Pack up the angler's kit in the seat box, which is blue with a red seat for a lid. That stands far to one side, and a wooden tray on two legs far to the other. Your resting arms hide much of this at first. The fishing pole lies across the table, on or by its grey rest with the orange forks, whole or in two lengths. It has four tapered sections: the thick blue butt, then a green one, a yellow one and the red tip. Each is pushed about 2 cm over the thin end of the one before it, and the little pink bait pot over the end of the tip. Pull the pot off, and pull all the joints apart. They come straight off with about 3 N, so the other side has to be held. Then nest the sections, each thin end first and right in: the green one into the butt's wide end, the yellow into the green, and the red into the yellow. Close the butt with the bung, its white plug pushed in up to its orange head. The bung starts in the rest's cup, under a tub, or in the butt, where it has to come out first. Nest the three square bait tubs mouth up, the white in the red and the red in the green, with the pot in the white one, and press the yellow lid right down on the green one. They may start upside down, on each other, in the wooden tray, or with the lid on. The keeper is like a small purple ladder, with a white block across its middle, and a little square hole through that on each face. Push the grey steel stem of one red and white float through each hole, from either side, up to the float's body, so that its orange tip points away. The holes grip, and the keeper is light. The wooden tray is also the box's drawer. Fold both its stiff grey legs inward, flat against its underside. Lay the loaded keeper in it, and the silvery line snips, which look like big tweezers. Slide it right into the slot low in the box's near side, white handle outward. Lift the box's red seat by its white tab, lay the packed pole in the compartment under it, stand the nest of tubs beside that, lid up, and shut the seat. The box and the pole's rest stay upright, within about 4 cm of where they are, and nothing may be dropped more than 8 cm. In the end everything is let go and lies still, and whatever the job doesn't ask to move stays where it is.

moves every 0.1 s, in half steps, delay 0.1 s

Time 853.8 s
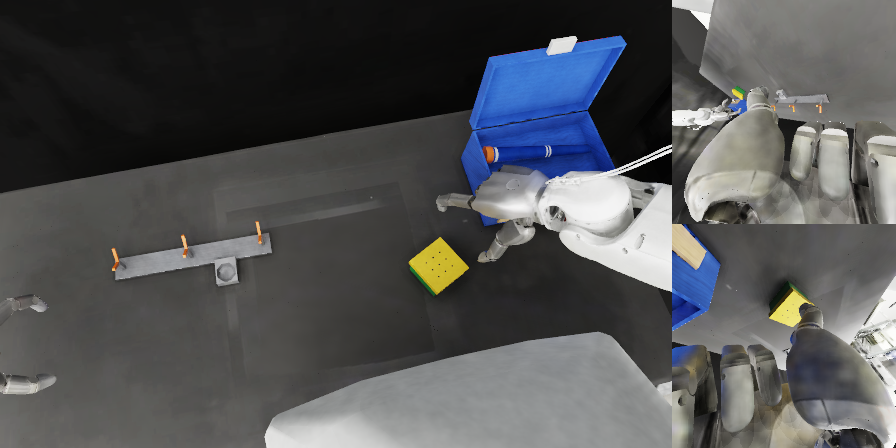C567 R556694330482598494556506417092e625601269 L398673279542590509465507593091e399586188

R463526462494486497500
R483512482496494497500
R495504495
hold
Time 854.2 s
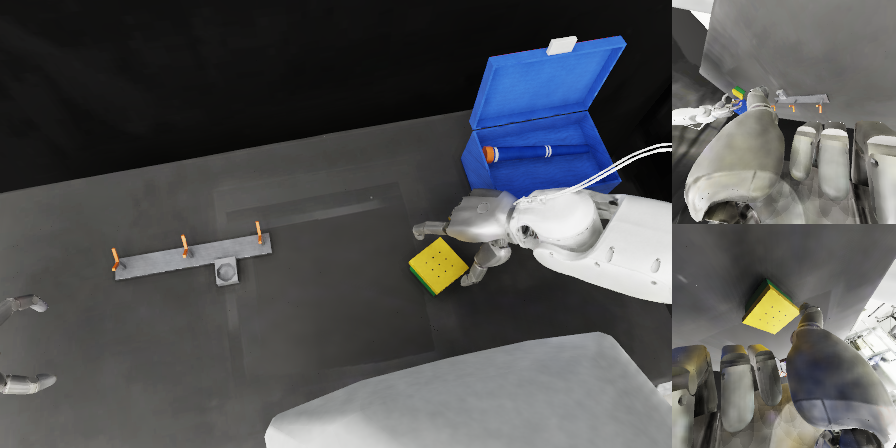C567 R549698323485598489563501422092e621603272 L398673279542590509465507593091e399586188

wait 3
R500514500
R498530498
R499536494500502500500
R499536496
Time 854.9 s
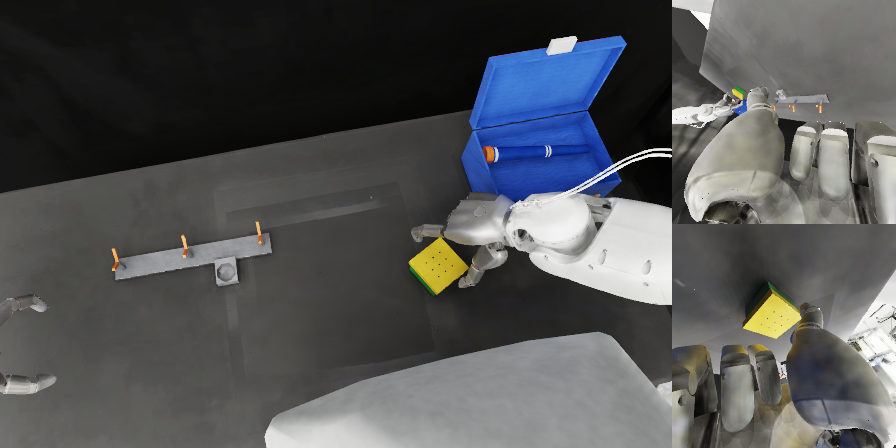C567 R549702323485598489562501422092e619604272 L398673279542590509465507593091e399586188

R498528498
R496520497
R498510498500502500460
R500502498500502500460
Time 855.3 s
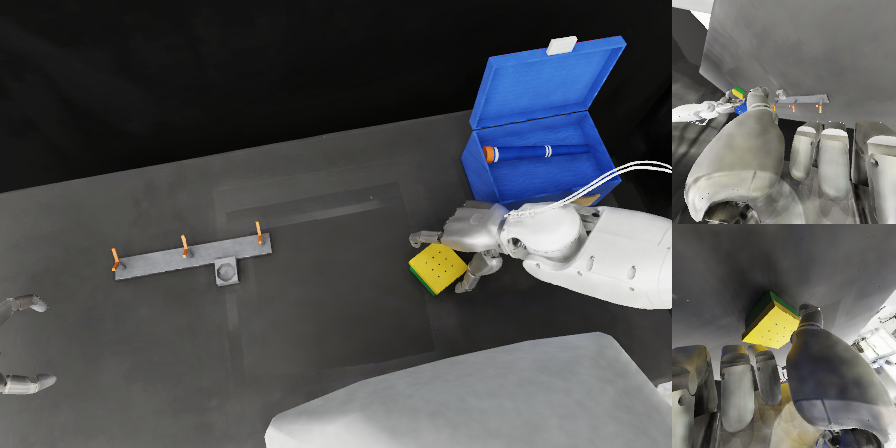C567 R549708322485598490562501422082e617607273 L398673279542590509465507593091e399586188

R500500500500500500460
R500500500498500500460
R500500500498500500460
hold
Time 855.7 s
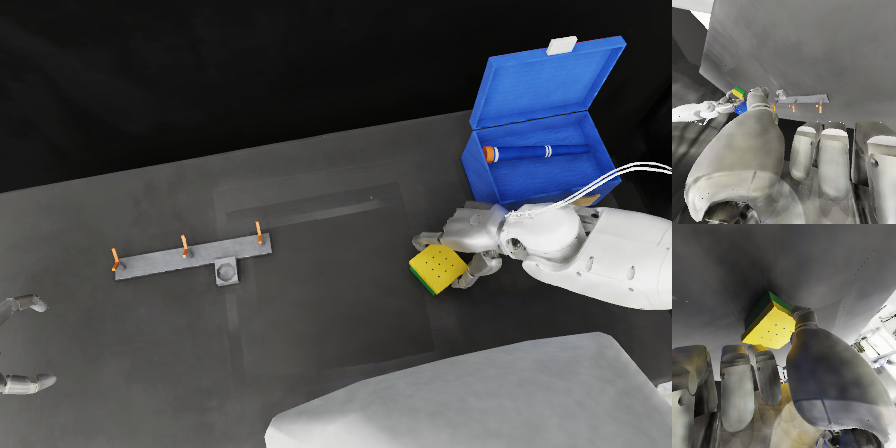C567 R549708322485598489562501421072e617607273 L398673279542590509465507593091e399586188

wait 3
R500478500
R502456500
R518430522502506502490
R535416538502512500490
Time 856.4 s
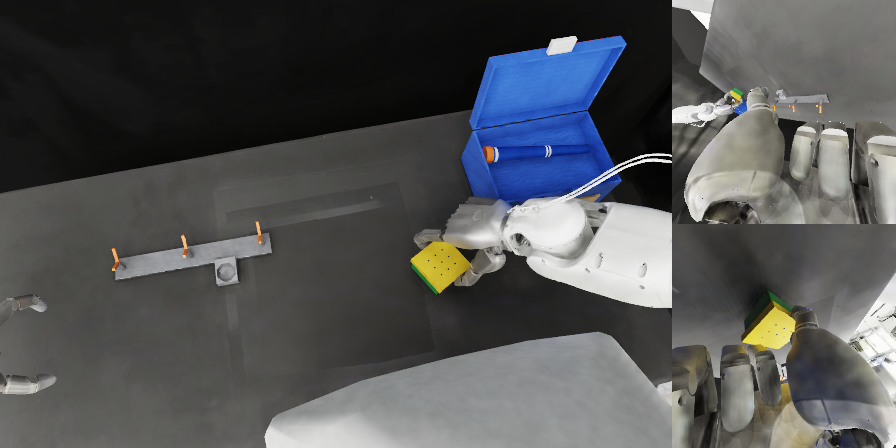C567 R550701322486598488561500421072e620604272 L398673279542590509465507593091e399586188

R548410548502518500490
R555406552500520502490
R560412557500520500490
R563416561502522500490
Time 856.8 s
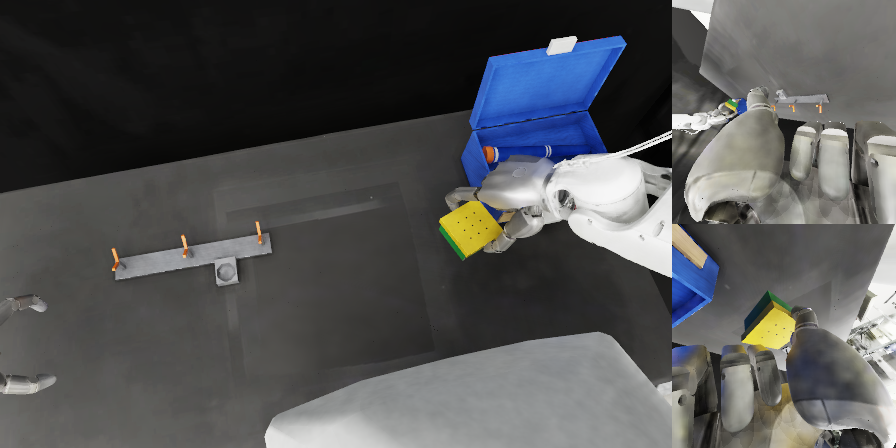C567 R561683332484598490550499414072e628597266 L398673279542590509465507593091e399586188

R572440569500526500490
R581462577500528500490
R578492572500528502490
R576514572500526502490
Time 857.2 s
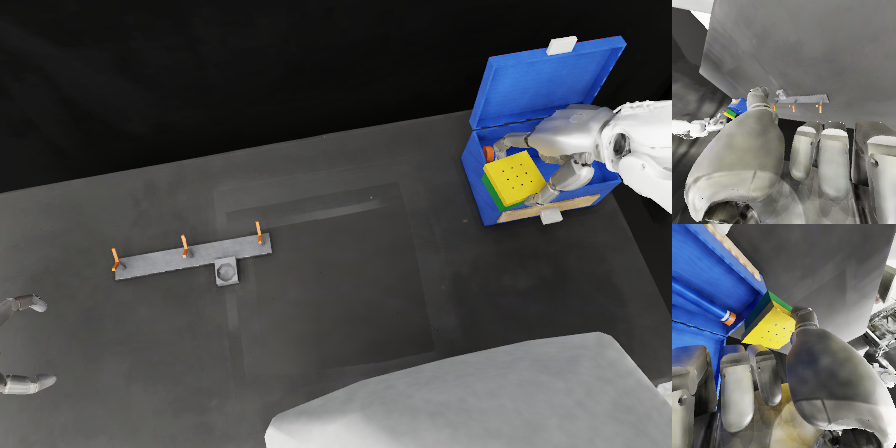C567 R577672347483598493532499405072e630594265 L398673279542590509465507593091e399586188

R557518554500518500490
R534512535500512500490
R515504517500506500490
hold
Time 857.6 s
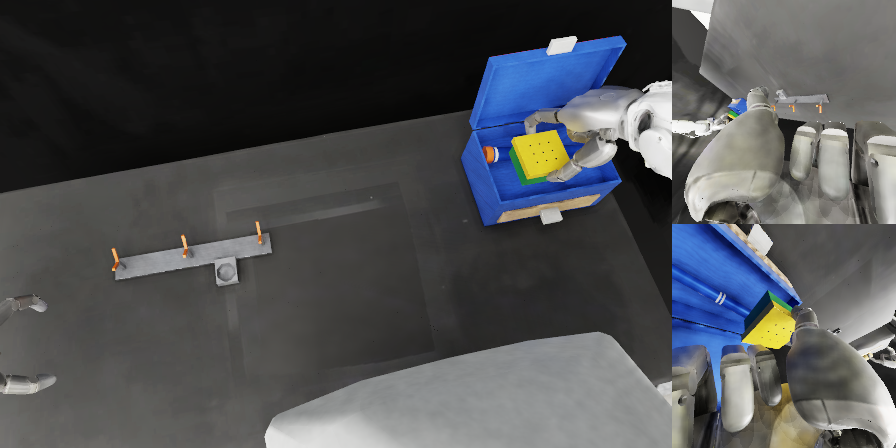C567 R589675357482598495520499402072e626596268 L398673279542590509465507593091e399586188

hold
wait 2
R496520501
R493542503502500500490
R496554499
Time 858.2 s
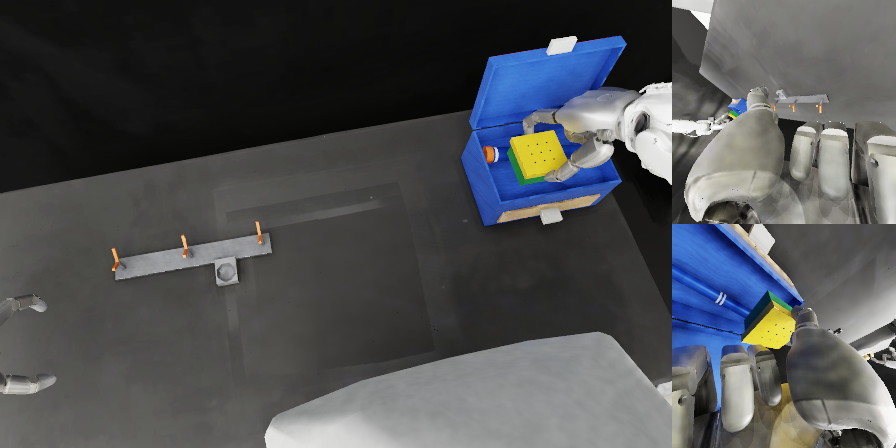C567 R588679358482598496520500402072e625597269 L398673279542590509465507593091e399586188

R498558498
R498544498
R498528498
R498514500500500500518
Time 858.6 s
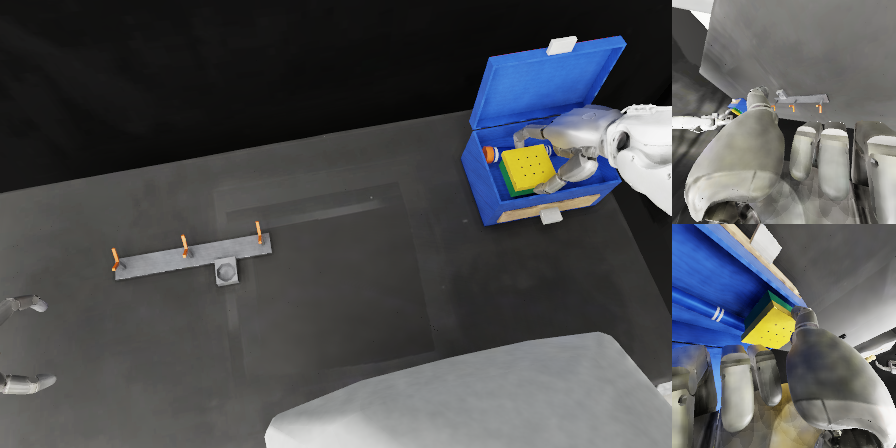C567 R588688358482598496519500402072e622601271 L398673279542590509465507593091e399586188

R498504500500500500518
R500500500500500500515
hold
hold
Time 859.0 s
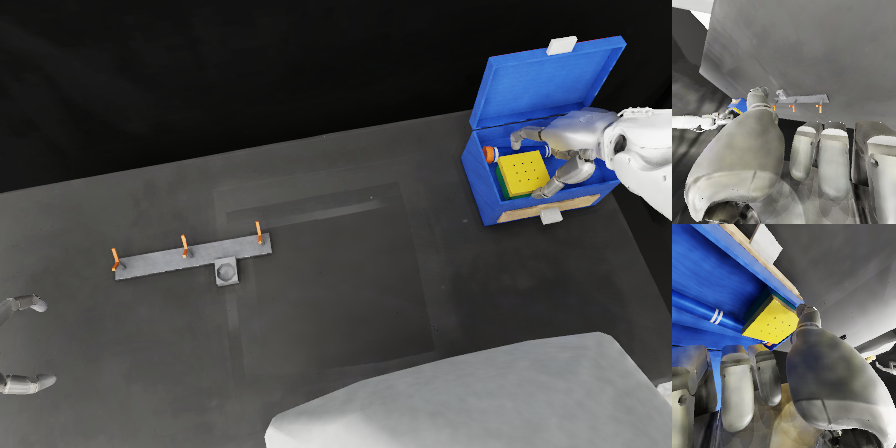C567 R587689358482598496520500402084e621601272 L398673279542590509465507593091e399586188

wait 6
R500478500
R500458500
R503434505
R503420507
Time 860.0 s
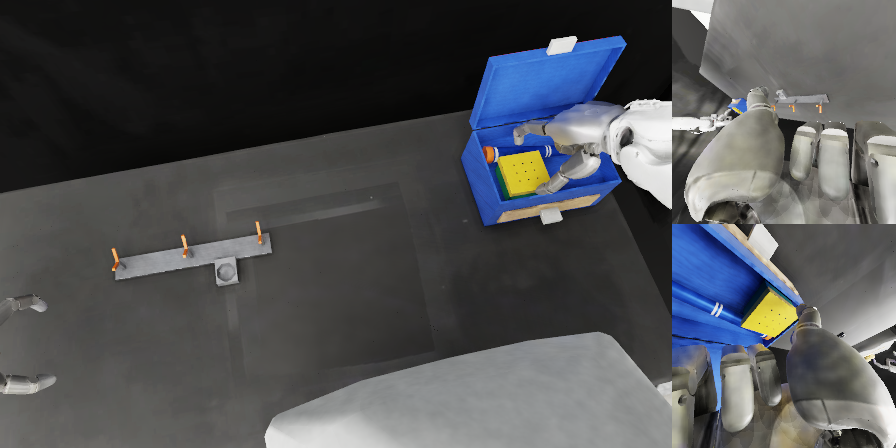C567 R587682358482598496520499402084e623599270 L398673279542590509465507593091e399586188

R503410525504508501488
R506406542506516499488
R504400552509520498482
R503396556509520498488
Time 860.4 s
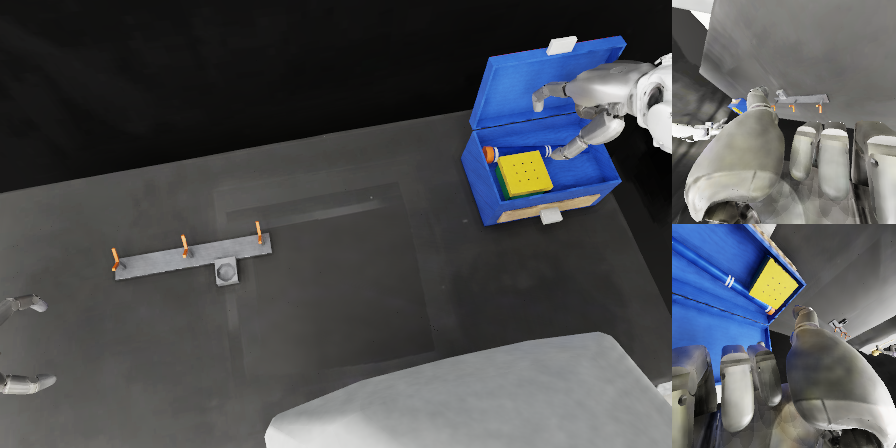C567 R588663364482598500512502401070e625592269 L398673279542590509465507593091e399586188

R503404566508522500487
R505410576511528498492
R503444586511532496489
R505470597513534496492
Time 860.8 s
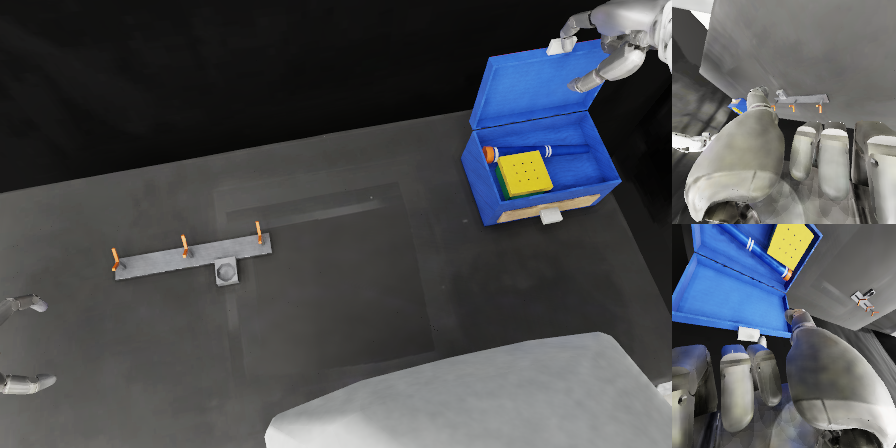C567 R591642382486598512488511401046e619588274 L398673279542590509465507593091e399586188

R500492573509526498500
R494500550506518499500
R497502526502508498500
R495502505
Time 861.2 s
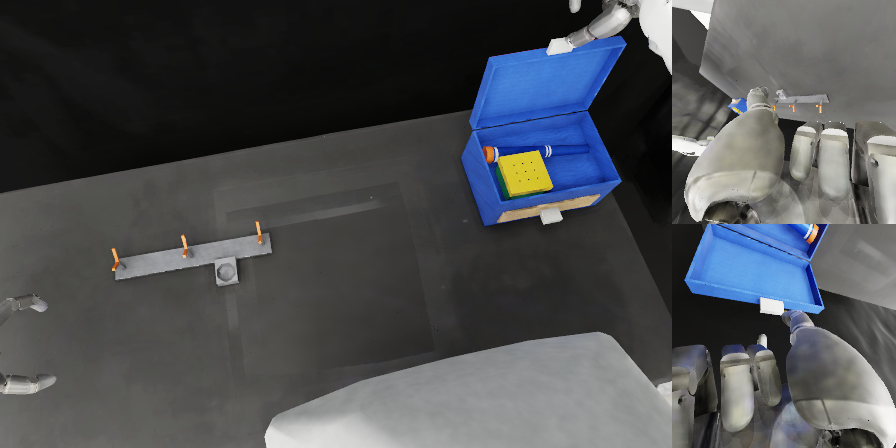C567 R591641393489598519474515405043e609589281 L398673279542590509465507593091e399586188

hold
hold
hold
R498514498
R499528496
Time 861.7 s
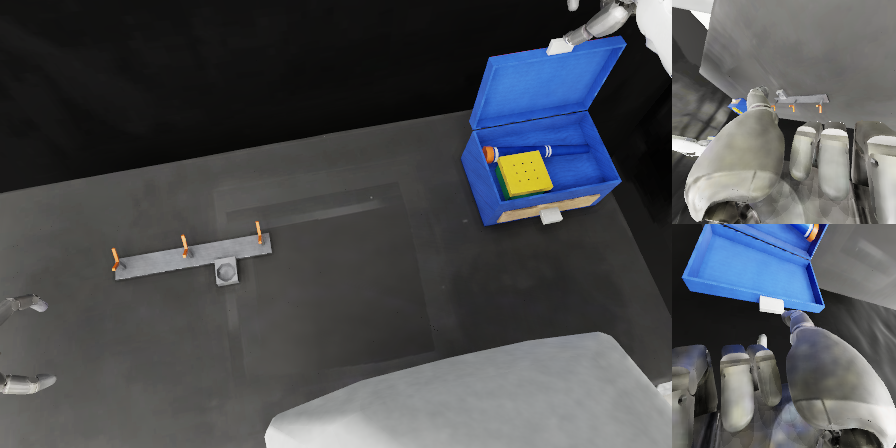C567 R591642393489598519474515405043e607590282 L398673279542590509465507593091e399586188

R499534496
R499536496
R499534494
R499530494
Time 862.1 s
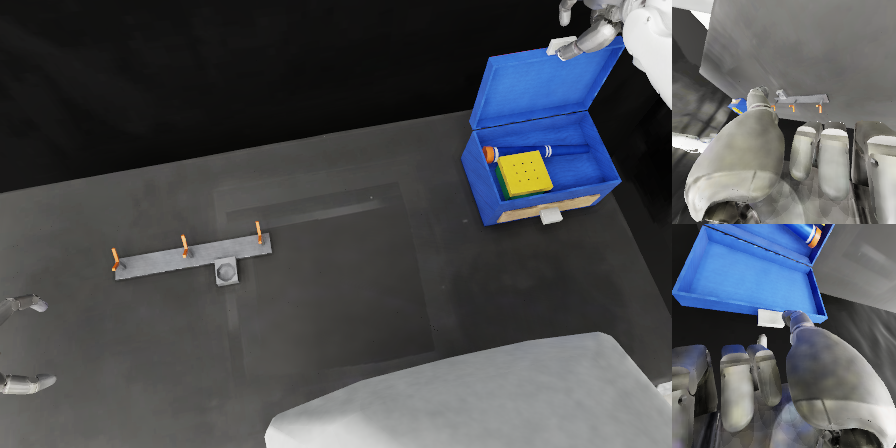C567 R591649392490598519474515405042e608592282 L398673279542590509465507593091e399586188

R500516498500500502473
R500504500500500502473
R498500500500500500491
hold
